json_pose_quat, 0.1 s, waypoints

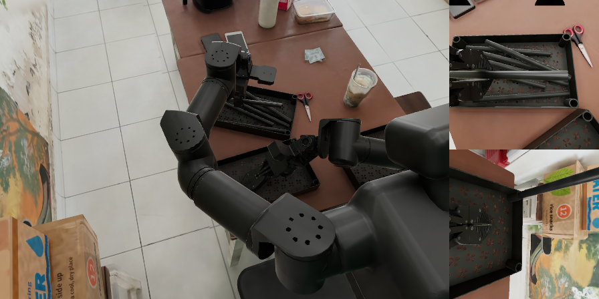R 314 202 21, -3 76 -65, 100 5 1, 0. L 592 128 94, 19 -15 -97, -82 52 -24, 15. Camera -78 385 987, 48 -14 -86, -29 -96 0
{"right": {"position": [0.314, 0.202, 0.021], "rotation": [0.297, -0.625, -0.660, -0.290], "gripper": 0.000}, "left": {"position": [0.592, 0.128, 0.094], "rotation": [0.049, -0.476, 0.871, -0.111], "gripper": 0.015}}

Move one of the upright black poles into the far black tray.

{"right": {"position": [0.312, 0.198, 0.015], "rotation": [0.295, -0.632, -0.659, -0.281]}, "left": {"position": [0.591, 0.130, 0.079], "rotation": [0.074, -0.432, 0.895, -0.080], "gripper": 0.000}}
